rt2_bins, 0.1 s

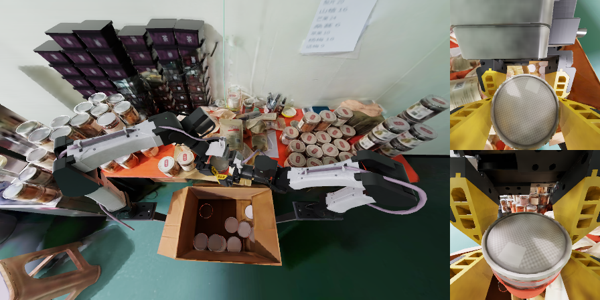R 147 16 451, 29 94 -17, 95 -30 -3, 80. L 150 22 480, -21 -60 -77, -95 30 2, 80. Camera -88 0 974, 51 0 -86, 0 -100 0

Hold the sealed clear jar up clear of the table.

0 128 128 128 128 128 128 149 128 128 128 128 128 128 148
